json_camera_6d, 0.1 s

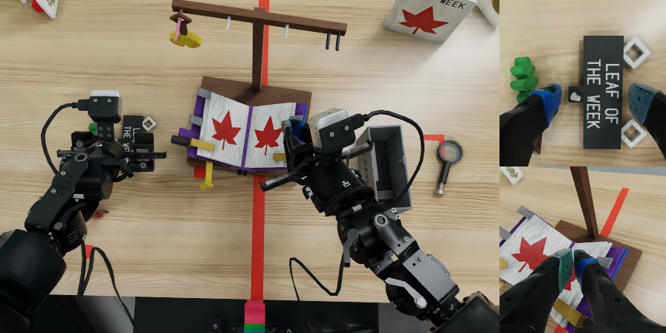R 54 -60 689, -44 -69 57, 90 -34 29, 0. L -212 -44 835, 1 -30 95, 100 1 0, 58. Camera 822, 0 -22 -98
{"right": {"position": [0.054, -0.060, 0.689], "rotation": [0.008, -0.640, -0.768, 0.896, -0.337, 0.290], "gripper": 0.000}, "left": {"position": [-0.212, -0.044, 0.835], "rotation": [0.011, -0.954, -0.301, 1.000, 0.013, -0.005], "gripper": 0.058}}

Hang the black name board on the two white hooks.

{"right": {"position": [0.054, -0.060, 0.689], "rotation": [0.007, -0.641, -0.768, 0.897, -0.336, 0.288], "gripper": 0.000}, "left": {"position": [-0.213, -0.044, 0.837], "rotation": [0.013, -0.955, -0.297, 1.000, 0.014, -0.002], "gripper": 0.059}}
